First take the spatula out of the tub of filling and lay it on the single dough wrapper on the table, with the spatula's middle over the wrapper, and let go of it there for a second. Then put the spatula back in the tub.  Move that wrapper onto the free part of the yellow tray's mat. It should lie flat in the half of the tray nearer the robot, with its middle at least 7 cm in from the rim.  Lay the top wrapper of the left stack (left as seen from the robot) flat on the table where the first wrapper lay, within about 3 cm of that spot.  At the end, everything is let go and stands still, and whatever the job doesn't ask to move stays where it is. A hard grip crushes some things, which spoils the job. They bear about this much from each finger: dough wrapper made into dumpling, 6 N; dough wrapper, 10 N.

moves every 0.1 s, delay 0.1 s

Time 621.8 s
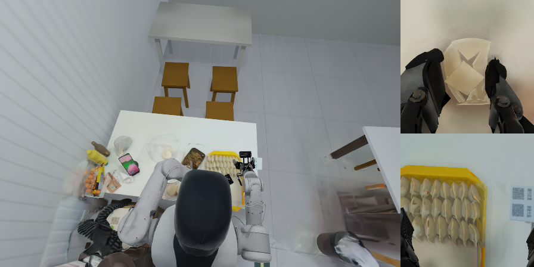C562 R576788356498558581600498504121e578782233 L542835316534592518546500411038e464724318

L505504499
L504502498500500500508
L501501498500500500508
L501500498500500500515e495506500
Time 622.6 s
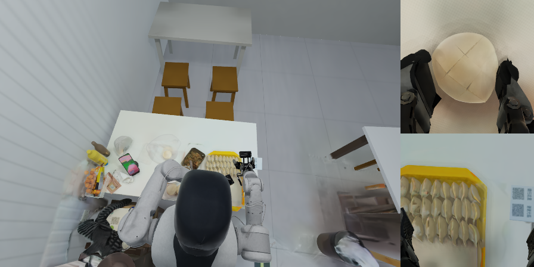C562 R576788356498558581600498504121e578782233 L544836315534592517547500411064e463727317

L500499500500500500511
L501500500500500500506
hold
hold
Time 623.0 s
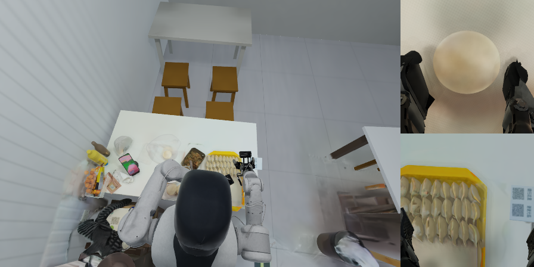C562 R576788356498558581600498504121e578782233 L543836315534593518547500411074e463727317

hold
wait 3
L497489500500498500500
L494478500500496501500
L482469504499493501500
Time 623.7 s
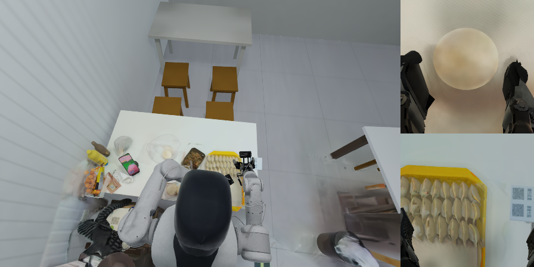C562 R576788356498558581600498504121e578782233 L543834315533593518548500412074e461726318

L471465506499491501500
L465474508499492502500
L467484506499494501500
L466489507500494501500e468494506
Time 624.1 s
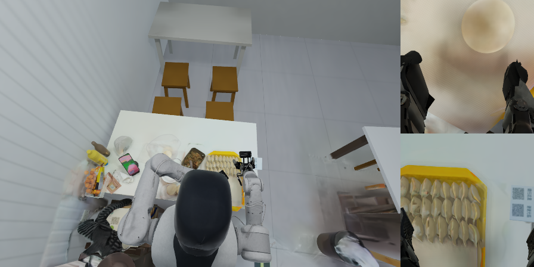C562 R576788356498558581600498504121e578782233 L531823317529594520558500419074e451719322

L466490507499494501500
L466490506499494501500
L466490507499494501500
L466491506499494501500
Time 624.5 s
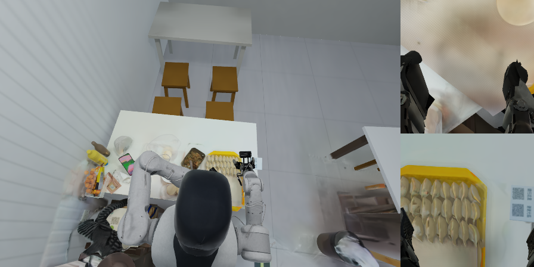C562 R576788356498558581600498504121e578782233 L517819319525594521565500424074e437716323

L464491507499493502500
L464491506499493502500
L464492505499494501500
L464494503499494501500
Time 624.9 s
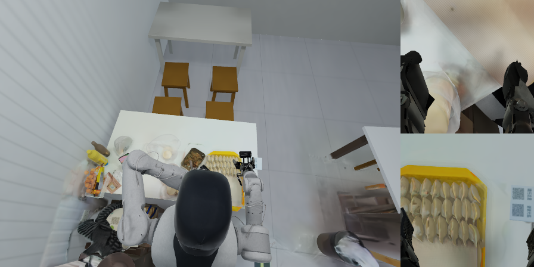C562 R576788356498558581600498504121e578782233 L503815321521595522572500430074e425712322

L464494502499493501500
L464495499499493501500
L463497497499494501500
L463498495499494501500e474488489
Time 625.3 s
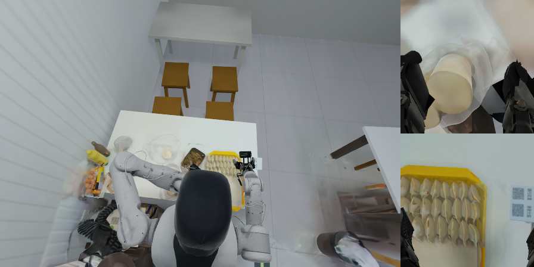C562 R576788356498558581600498504121e578782233 L488813321518596522578500437074e412709318

L464498494499493501500e475489488
L464499494499494502500
L464500493499494502500
L479500496499496501500
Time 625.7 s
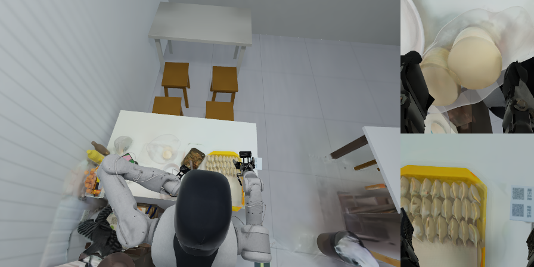C562 R576788356498558581600498504121e578782233 L473813318515596522583500445074e402705313

L482501496499497500500
L480501495500497500500
L479502495499496501500
L484502496
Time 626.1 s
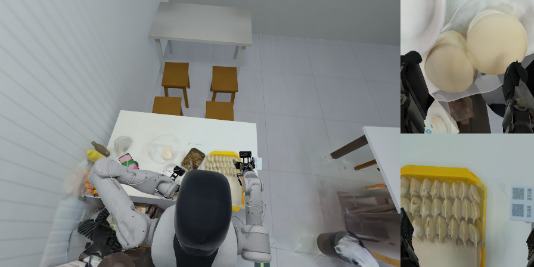C562 R576788356498558581600498504121e578782233 L465813316513597522586500449074e395704308

L487501498
L490501497500498500500e498492498
L493501498e501493500
L494502498
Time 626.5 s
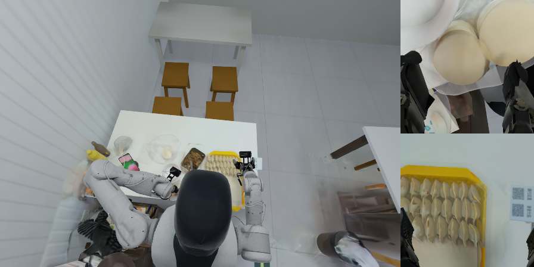C562 R576788356498558581600498504121e578782233 L461814315512597522587500451074e392702306

L494502498
L494502498
L494502499
L494502499
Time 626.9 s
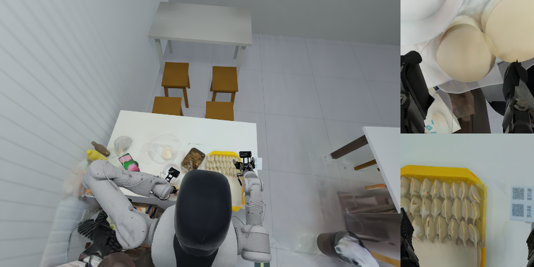C562 R576788356498558581600498504121e578782233 L458815314512597522587500451074e392702305

L496501499e503494502
Le504494503
hold
hold
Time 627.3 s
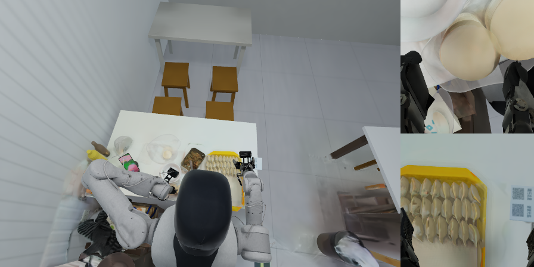C562 R576788356498558581600498504121e578782233 L457815314512597522587500451074e392701305

hold
L502506500
L504510500
L504511499
L502509499
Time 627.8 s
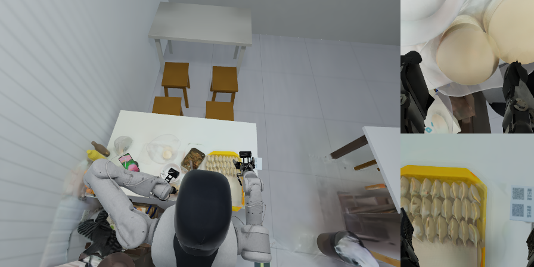C562 R576788356498558581600498504121e578782233 L458818314512597522587500451074e393702307

L501508500
L500505500e508498506
L500505500e509497506
L499505501
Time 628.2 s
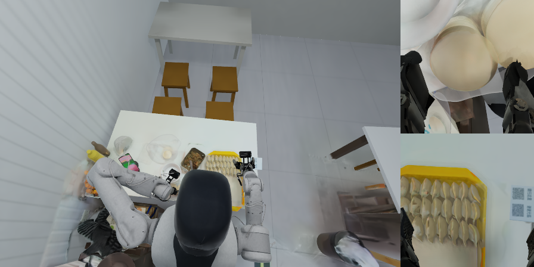C562 R576788356498558581600498504121e578782233 L459820313513597522587500451074e395704308

L499504501
L500505499
L500506500
L500504500
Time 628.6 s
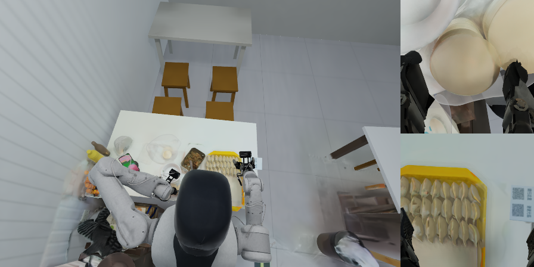C562 R576788356498558581600498504121e578782233 L459822313512597522587500451074e397704310

Le505497503
Le504497503
hold
hold
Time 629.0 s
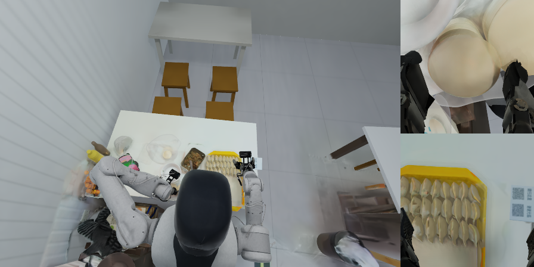C562 R576788356498558581600498504121e578782233 L459823313512597522587500451074e398704310

hold
L500500500500500500487
L499500500500500500487
L499500501500500501491
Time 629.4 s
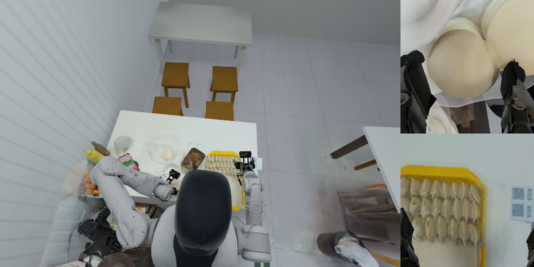C562 R576788356498558581600498504121e578782233 L459823313512597522587500451066e398704310

hold
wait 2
L500499500
L500498500
L500498499
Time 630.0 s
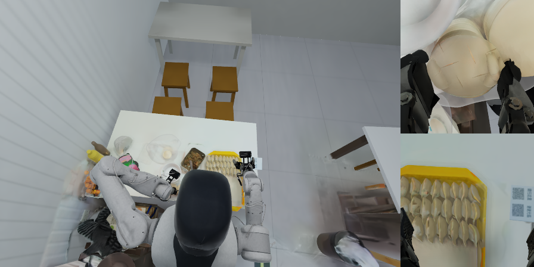C562 R576788356498558581600498504121e578782233 L459823314512597522587500451063e398704311

hold
hold
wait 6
L500500500500500500493
L500500500500500500493
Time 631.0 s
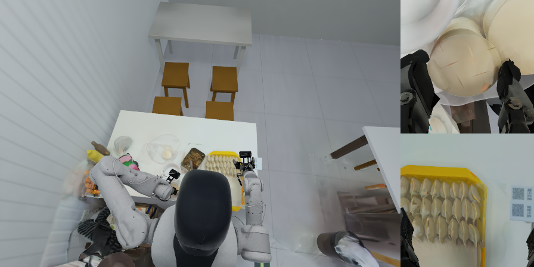C562 R576788356498558581600498504121e578782233 L459822313512597522587500451062e398703310

L500500500500500500489
L500500500500500500491
L500500500500500500491e506494503
L500500500500500500494e507493504
